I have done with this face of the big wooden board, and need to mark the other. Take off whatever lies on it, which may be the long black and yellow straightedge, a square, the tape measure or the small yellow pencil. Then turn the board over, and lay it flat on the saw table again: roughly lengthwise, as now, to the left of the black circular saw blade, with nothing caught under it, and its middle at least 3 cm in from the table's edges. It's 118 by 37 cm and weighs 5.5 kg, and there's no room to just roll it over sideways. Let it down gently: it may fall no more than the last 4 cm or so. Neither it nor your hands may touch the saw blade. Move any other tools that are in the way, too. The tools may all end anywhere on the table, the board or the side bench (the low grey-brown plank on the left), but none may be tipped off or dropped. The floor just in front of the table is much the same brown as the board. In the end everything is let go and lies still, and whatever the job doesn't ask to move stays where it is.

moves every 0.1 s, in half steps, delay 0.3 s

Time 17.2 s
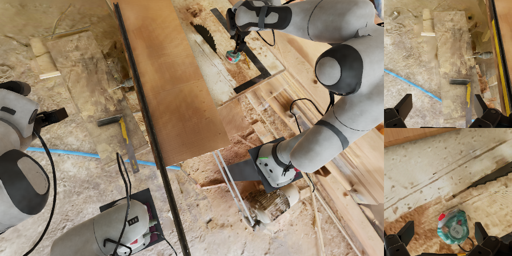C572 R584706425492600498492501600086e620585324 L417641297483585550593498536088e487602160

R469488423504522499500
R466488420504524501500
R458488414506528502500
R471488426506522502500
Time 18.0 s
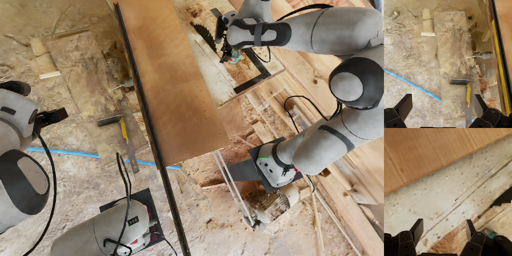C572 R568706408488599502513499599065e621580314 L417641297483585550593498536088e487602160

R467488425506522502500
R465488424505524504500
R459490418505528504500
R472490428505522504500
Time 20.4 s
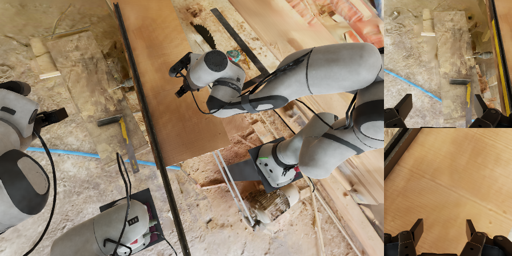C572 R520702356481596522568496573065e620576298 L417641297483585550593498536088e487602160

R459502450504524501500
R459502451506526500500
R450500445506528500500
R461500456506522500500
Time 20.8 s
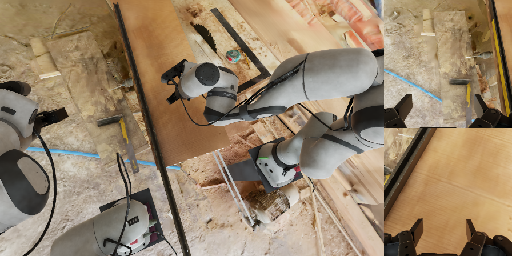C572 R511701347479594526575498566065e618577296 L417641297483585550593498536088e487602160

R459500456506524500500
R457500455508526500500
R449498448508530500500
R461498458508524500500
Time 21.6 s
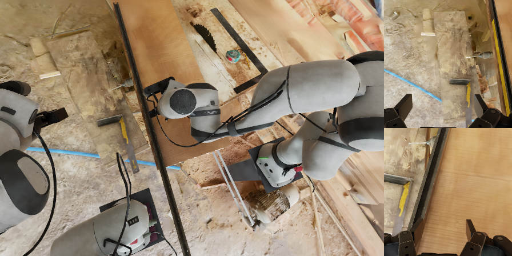C572 R495701330481593531587501550065e608580294 L417641297483585550593498536088e487602160

R464518487508520500500
R474528504508516500500
R481534513509514499500
R486532512509514499500
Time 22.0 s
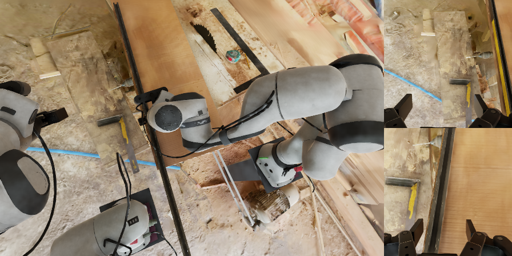C572 R488701322482592534591502541065e603583294 L417641297483585550593498536088e487602160

R490526512509512499500
R493520510509510499500
R495514509509510499500
R495512509509508499500
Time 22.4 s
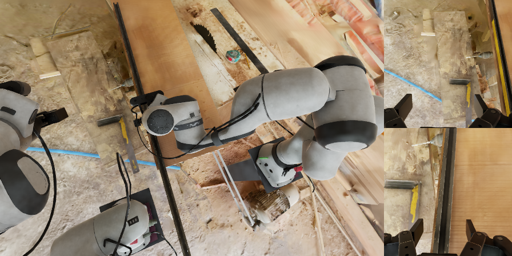C572 R484706322483592535593503537065e598586295 L417641297483585550593498536088e487602160

R497512510511508499500
R499510510511508499500
R503506511511508499500
R505502512509508499500
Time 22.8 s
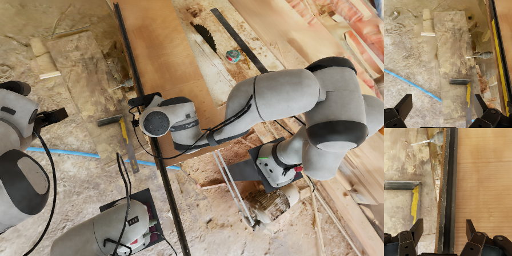C572 R482709322484592535594503535065e595588295 L417641297483585550593498536088e487602160

R507498513509506499500
R508496513509506499500
R511496512509506497500
R511498512509506497500
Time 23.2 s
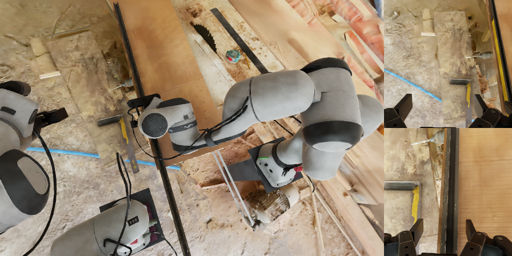C572 R481711321484592535594503534065e593589295 L417641297483585550593498536088e487602160

R508498507507504498500
R505498504
R503498503
R503498503
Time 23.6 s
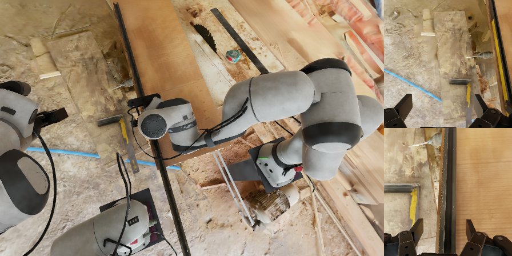C572 R481711322485591538595502533065e593589295 L417641297483585550593498536088e487602160

hold
hold
hold
hold
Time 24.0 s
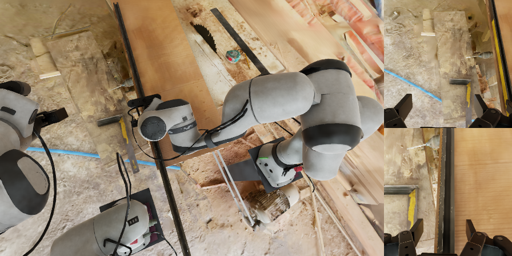C572 R482711323486591539595501532065e593590294 L417641297483585550593498536088e487602160

R500514506
R498528512
R497542518
R492552520
R486558519
R479558519
R479544512496498505460
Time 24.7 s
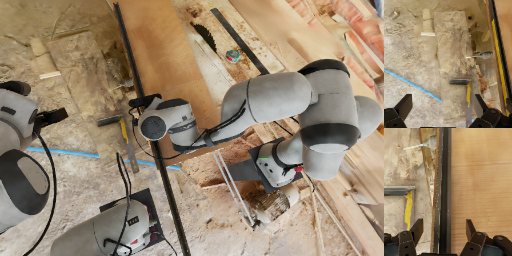C572 R483713325487591540595499531065e592590295 L417641297483585550593498536088e487602160

R481528507496498505460
R483514501498498506460
R485506500498498506460
R488506498496498505460
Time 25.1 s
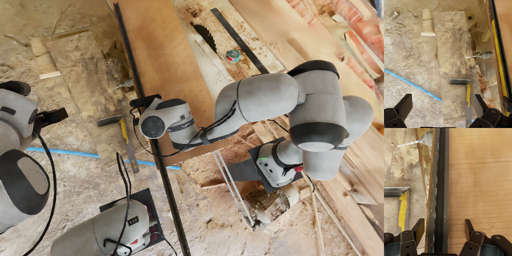C572 R482720328488591541595499531057e588593296 L417641297483585550593498536088e487602160

R492508500497500503467
R494508500497500503470
R494508500497500503470
R494508498497500503470
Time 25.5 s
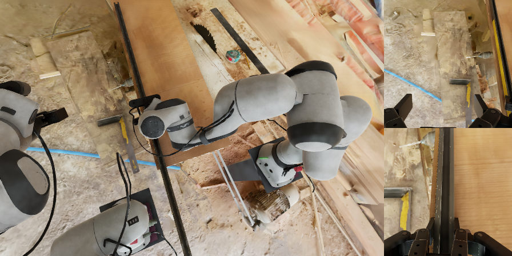C572 R481720328487590541595500531030e587594296 L417641297483585550593498536088e487602160

R496508499
R497508497
R499508497
R499508497
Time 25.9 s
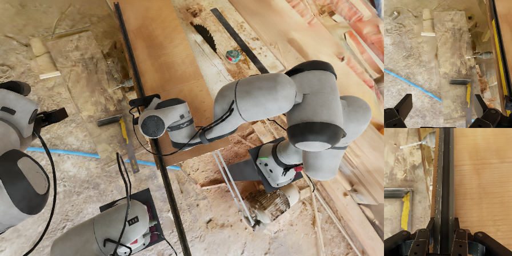C572 R481720328486590540595501531030e587594296 L417641297483585550593498536088e487602160

R501500498
R501492498
R501480498
R501468498
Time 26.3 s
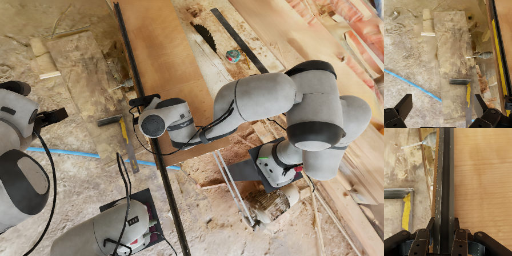C572 R480720328485590540595502531030e587594296 L417641297483585550593498536088e487602160

R502450501
R502432501
R500412500
R503392499
R507382498
R513378500502496494490
R518400497502496492490
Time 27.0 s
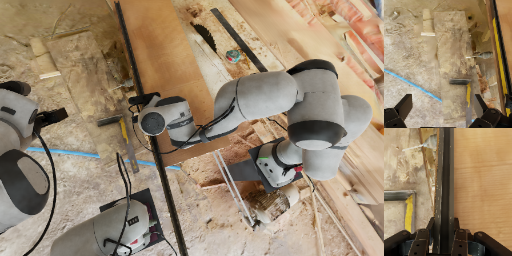C572 R479718329484591539595504530030e588593297 L417641297483585550593498536088e487602160

R518424497502496492490
R518446495502496492490
R519458493500496492490
R519460493500498492490
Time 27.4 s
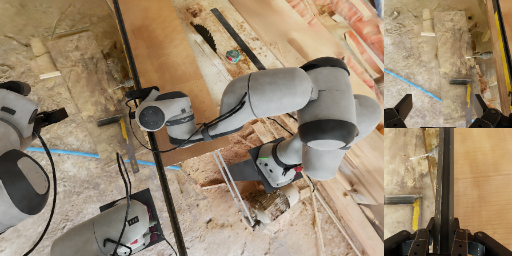C572 R478707330483590539595505530030e592590296 L417641297483585550593498536088e487602160

R518460495500498492490
R516460497502498494490
R511468499
R508480500
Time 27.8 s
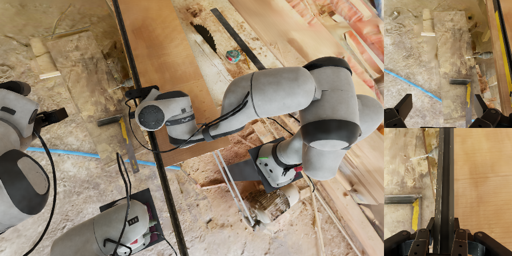C572 R479706329484591539595503531030e593589296 L417641297483585550593498536088e487602160

R506496500
R506506502
R504512499
R503510499
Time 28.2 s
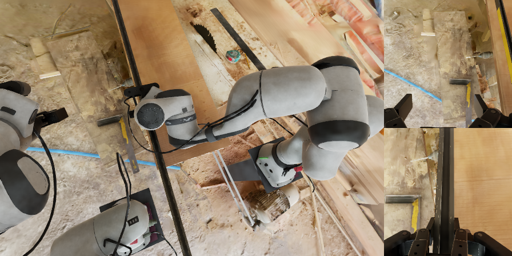C572 R480700329485590540595501532030e596587295 L417641297483585550593498536088e487602160

R498506499
R496504499
R494502498
R494502498
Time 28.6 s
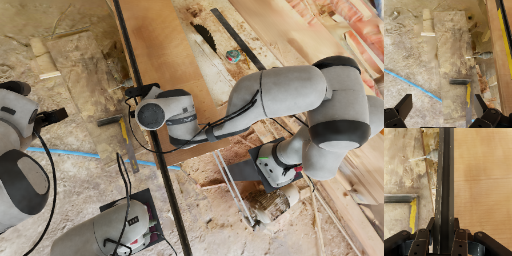C572 R481701329486591540595500532030e596587295 L417641297483585550593498536088e487602160

R494502498
R494502500
R501502523
R507502546
R515502574
R519500592
R521500588
R523500589
R524500585500496500490
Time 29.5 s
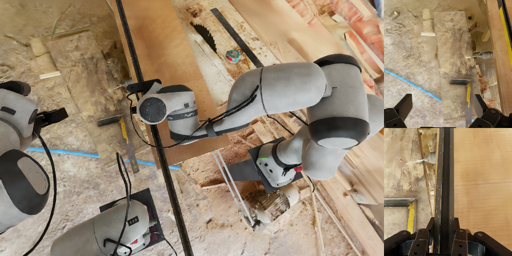C572 R482701335486591540595501531030e596587297 L417641297483585550593498536088e487602160

R523498587
R519498567
R518498569500494500490
R519500573
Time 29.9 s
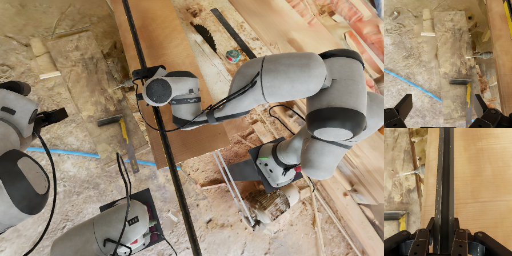C572 R485701349486591540595501531030e597587301 L417641297483585550593498536088e487602160

R521500582
R516500568
R517502572
R514502576499494502490
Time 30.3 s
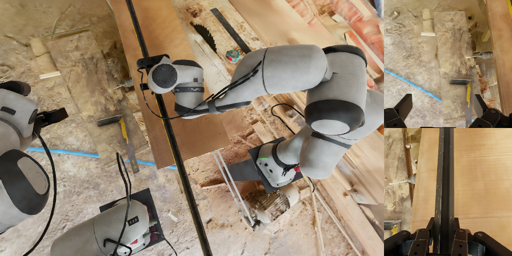C572 R488701360486591540595501532030e599587304 L417641297483585550593498536088e487602160

R515502586499494502490
R511502573
R509500578
R506500581500494500490
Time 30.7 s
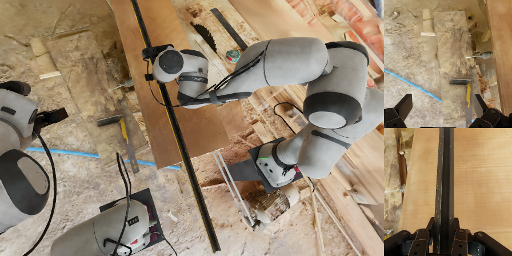C572 R492701372485591539595501533030e600588307 L417641297483585550593498536088e487602160

R505498592500494500490
R501500578
R502500582
R501502584502494501490
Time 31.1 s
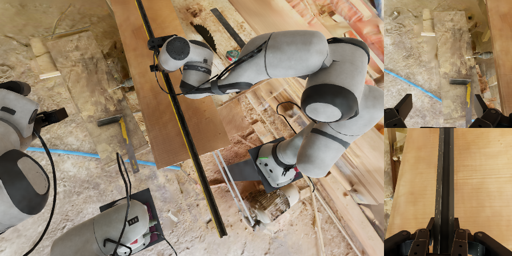C572 R496701383485591538594502534030e601588311 L417641297483585550593498536088e487602160

R502502593502494501490
R499502577502494501490
R500502582501494503490
R499502584501494503490
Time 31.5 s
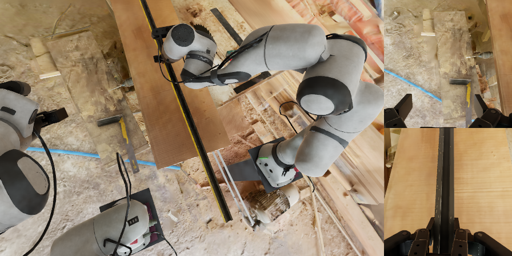C572 R499701394485591538594501535030e601590315 L417641297483585550593498536088e487602160

R500500592501494503490
R497502577501494503490
R498502581501494503490
R497502583499494502490
